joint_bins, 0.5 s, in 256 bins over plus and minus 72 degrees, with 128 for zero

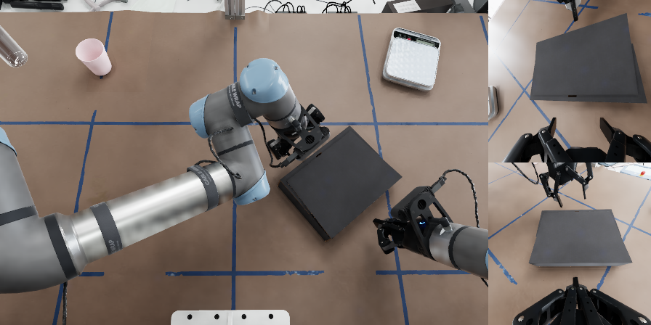R joints 16 -103 114 -39 83 43, 306 -343 59, 33 25 -91, 61 -79 0, 0. L joints -30 -164 -36 -138 -116 66, 515 -182 49, 0 -40 -92, -58 75 -33, 88. Camera 189 -20 792, 35 -1 -94, -1 -100 1

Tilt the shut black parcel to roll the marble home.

131 134 123 127 131 127 0 131 126 133 125 131 127 254
